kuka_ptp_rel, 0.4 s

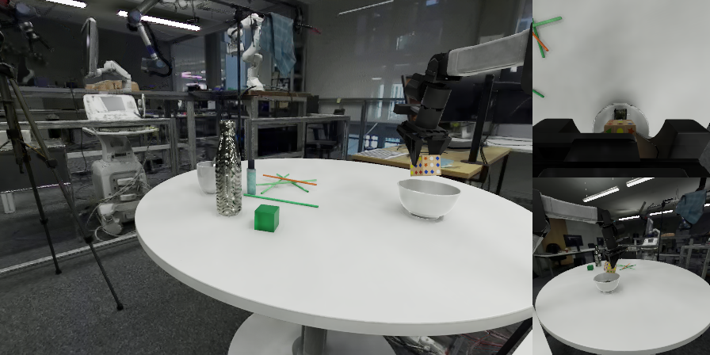R joints -21 125 121 -71 1 3, 413 -161 146, 25 -11 -96, -42 -91 0, 50. Camera 6 623 300, 81 -52 -26, -54 -84 2

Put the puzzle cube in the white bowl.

PTP_REL {A1 -0.31, A2 -0.72, A3 -7.05, A4 6.47, A5 0.01, A6 -0.29}
GRIP(9.7)
